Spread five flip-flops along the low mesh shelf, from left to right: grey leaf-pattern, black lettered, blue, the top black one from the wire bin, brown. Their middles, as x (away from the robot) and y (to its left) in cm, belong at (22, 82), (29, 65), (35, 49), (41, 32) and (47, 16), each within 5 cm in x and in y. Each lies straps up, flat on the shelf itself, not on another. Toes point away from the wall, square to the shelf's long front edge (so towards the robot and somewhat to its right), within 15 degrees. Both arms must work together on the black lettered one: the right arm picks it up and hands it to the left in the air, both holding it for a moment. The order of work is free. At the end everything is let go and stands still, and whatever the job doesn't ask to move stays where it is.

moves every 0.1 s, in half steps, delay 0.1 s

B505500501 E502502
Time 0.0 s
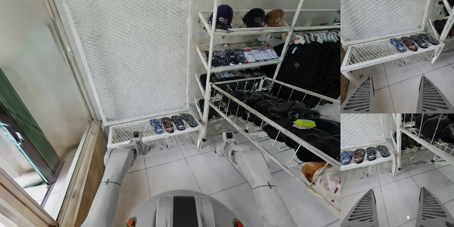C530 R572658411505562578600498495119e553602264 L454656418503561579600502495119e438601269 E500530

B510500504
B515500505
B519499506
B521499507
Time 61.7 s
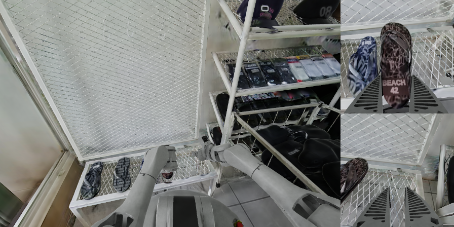C531 R537674414475568569592493539040e580599276 L491685391494586551600503507073e454601278 E500530

R441472472520462491500 L458484492509542518490
R437472472520462491500 L452490492511542520490
R437474470520462491500 L450488494511542520490
R437472472520460493500 L446490494511540520490
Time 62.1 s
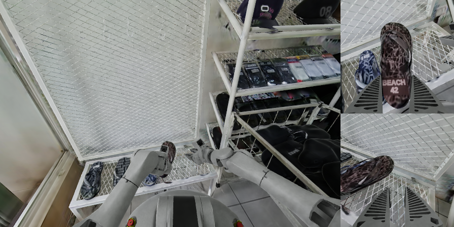C531 R524669408460561569577482561040e588598272 L486680390502582558596513477073e436599276 E500530

R437468474520460493500 L446488498511540520490
R437468476520462491500 L448484502513540518490e388438512
R437470476520462491500 L448480504515542517490e394428514
R435468476520460493500 L446476508515542519490
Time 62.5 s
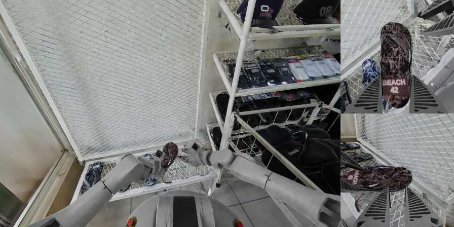C531 R511664402444554563556469577040e593596272 L479679387511578561584526452073e416590277 E500530

R437470476520460493500 L448478506513540520490
R437468476520462493500 L452476508513540518490
R437468476520462493500 L454476506515542517490
R445472480516468493500 L456476506515542517490
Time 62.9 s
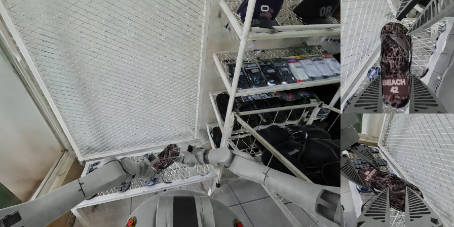C531 R498659396431550552532456584040e594594276 L472676387521575563562539432073e401577279 E500530

R453476484514474495500 L458478504513542518490
R461482485512478496500e485498517 L458478504513542518490
R468486487510482496500 L454482504513540518490
R474484493506488498500 L460482501511534516490
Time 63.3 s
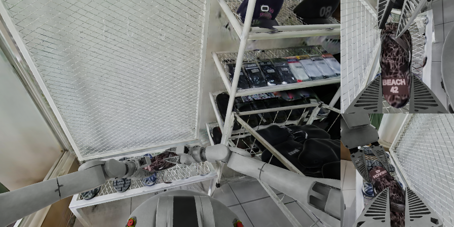C531 R490656392425549544516448584040e592593280 L466673386532572561534551421073e393564278 E500530

R480488495506490500500 L466478497509530514490
R484494493504490500500 L480468489506518508490
R486496493504492498500 L487462482502508504490
R490496494 L499464480
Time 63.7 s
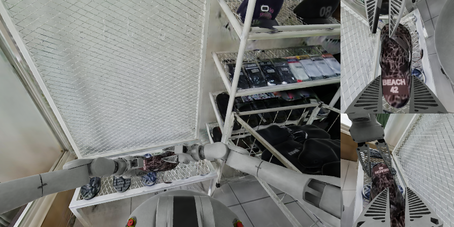C531 R487654392422548541510445583040e590593282 L461668384537572559517557420073e389556277 E500530

R492498494 L499472482
R496500496 L497482486e493492482
R496502496 L496484490e495498482
R496502496 L497504484
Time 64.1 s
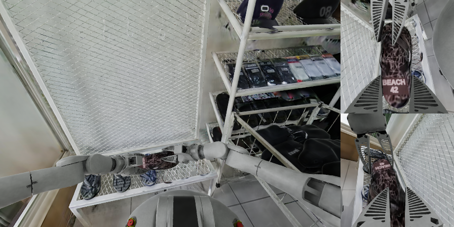C531 R486653391422548541509444583040e590592282 L462661382538571559516558420073e386552274 E500530

L498506492
hold
L496500502
L496500502
L496500502
hold
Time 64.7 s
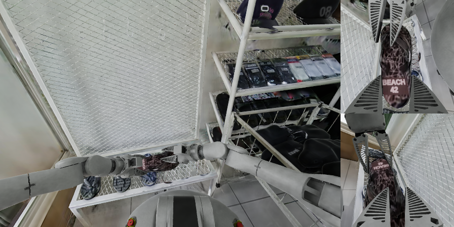C531 R486653391422548540509444583040e590592282 L462662380538572558516557419073e386552273 E500530

hold
hold
hold
R502500500500500500460
R500500500500500500460
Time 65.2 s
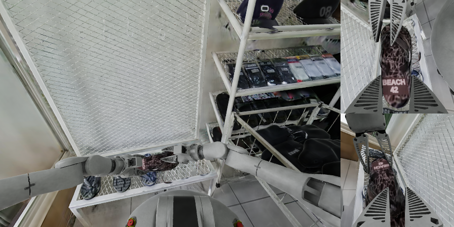C531 R486653391422548540509444583030e590592282 L461662380537572558516557419073e386552273 E500530

R500500500500500500480
R500500500498500500489
R500500500498500500489
R500500498500500500489
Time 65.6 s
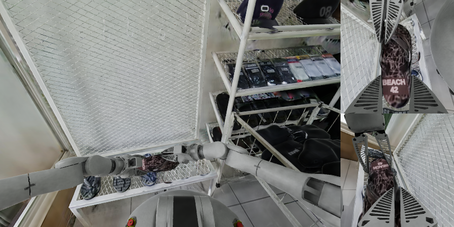C531 R486653391422548540508444583011e590592282 L461662380537572558516557419073e386552273 E500530

hold
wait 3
L500498502502500500530
L500498502502500500530
L500500500500500500527
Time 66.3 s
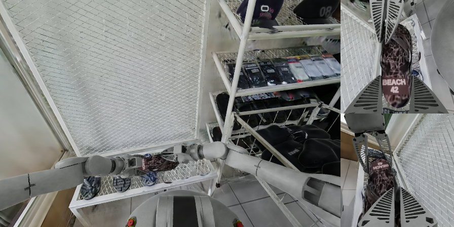C531 R486653391422548540509444583011e590592282 L461662380537572559516558420086e386552273 E500530

L502504494
L502502496
hold
hold
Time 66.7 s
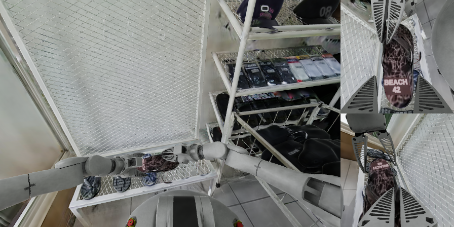C531 R486653391422548540508444583011e590592282 L461662380537572559516558420101e386551273 E500530

L494496492
L488490488
R510502506496506502490 L473476477
R520506511494514504490 L463464465
R541510521490526506490 L466458453500512502500
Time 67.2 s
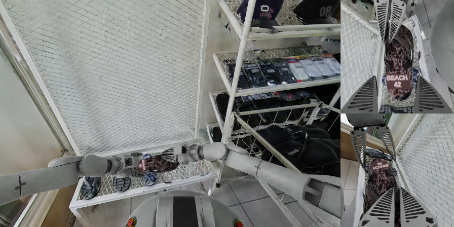C531 R487654391423548541511445583011e591593281 L458658378537572559517557420101e385546271 E500530

R553516522488534508490 L478456445498522502500
R563522524486538509490 L497478426492530502500
R567526522484542509490 L504500404488534502500e494490444
R569526523482544511490 L510502398488536502500e494498448
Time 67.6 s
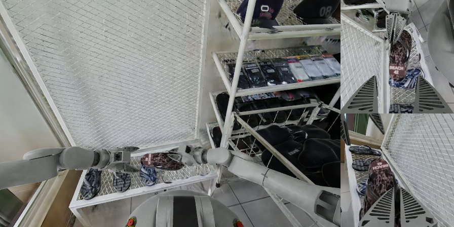C531 R497657396432548555533453582011e593595274 L456644374545570556505561421101e383536264 E500530

R567528520482542511490 L512506399486536503500
R565526522482542511490 L509512418488528502500
R561524522482542511490 L508492452494522500500e495532470
R561524520484542511490 L507488468496516500500e495540470
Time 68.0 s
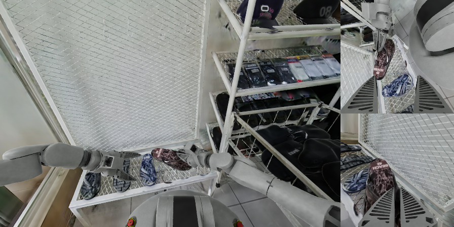C531 R512661402447550568560465572011e592598268 L458642359554574540485555418101e382535257 E500530

R561524520484542511490 L508476490502512498500
R559524520482542511490 L506480492502510500500
R557524522482542511490 L502490490500510500500e499530486
R557522522484542513490 L502494490500508500500e501542482
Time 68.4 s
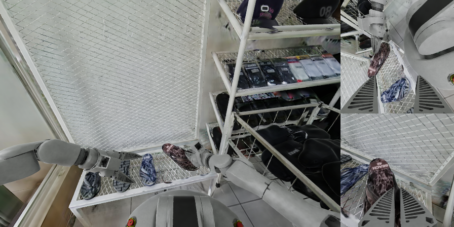C531 R525666406466555576581476553011e586601265 L460639355558574534478554419101e381540254 E500530

R559524520484542513490 L504486502
R559526520482542513490 L502490502
R557526520482542513490e427504521
R555522522484542511490e425498529 Le505540486
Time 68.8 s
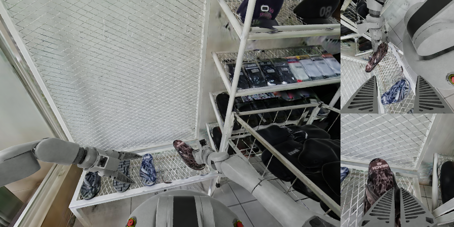C531 R539670411485562577595488528011e576603267 L460637354559574534477555420101e381545251 E500530

R551524522484540511490 Le505546484
R549534524484540513490 L504494504
R551542526484540513490
R525558519490526510490
